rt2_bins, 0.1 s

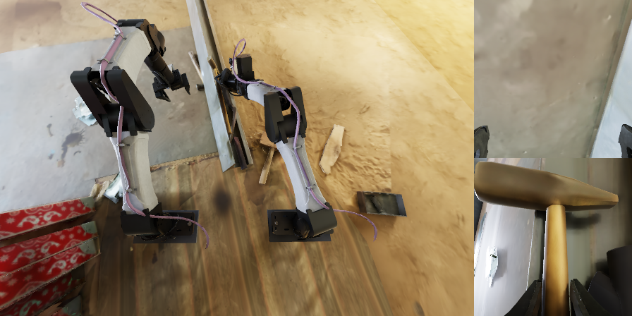R 641 72 119, 55 74 -40, 19 -57 -80, 19. L 515 242 149, 4 -11 -99, 32 -94 12, 88. Camera 61 -4 655, 31 -2 -95, -1 -100 2

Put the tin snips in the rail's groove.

0 128 128 128 128 128 128 255 128 128 128 128 128 128 0
